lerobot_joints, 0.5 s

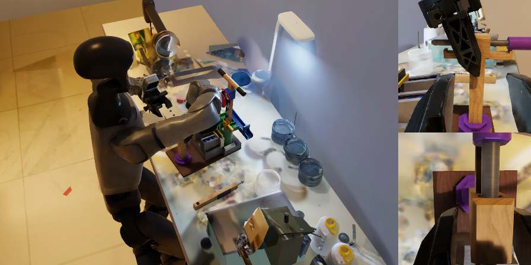R joints -119 -32 107 5 34 -40 73, 174 -10 124, -34 -8 -94, -22 98 0, 34. L joints 19 76 -20 -22 -60 -41 -51, 151 86 146, 22 -97 10, -98 -22 0, 36. Camera -43 -771 1028, 22 63 -75, 94 -33 0
{"right_j1.pos": -119.5, "right_j2.pos": -32.1, "right_j3.pos": 106.5, "right_j4.pos": 5.2, "right_j5.pos": 33.8, "right_j6.pos": -40.5, "right_j7.pos": 72.6, "right_grip.pos": 42, "left_j1.pos": 19.3, "left_j2.pos": 76.2, "left_j3.pos": -20.5, "left_j4.pos": -21.9, "left_j5.pos": -59.5, "left_j6.pos": -41.4, "left_j7.pos": -51.1, "left_grip.pos": 44}

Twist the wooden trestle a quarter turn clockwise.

{"right_j1.pos": -116.7, "right_j2.pos": -30.0, "right_j3.pos": 108.1, "right_j4.pos": 8.1, "right_j5.pos": 34.8, "right_j6.pos": -43.0, "right_j7.pos": 72.6, "right_grip.pos": 0, "left_j1.pos": 19.3, "left_j2.pos": 76.2, "left_j3.pos": -20.5, "left_j4.pos": -21.9, "left_j5.pos": -59.5, "left_j6.pos": -41.3, "left_j7.pos": -51.1, "left_grip.pos": 45}
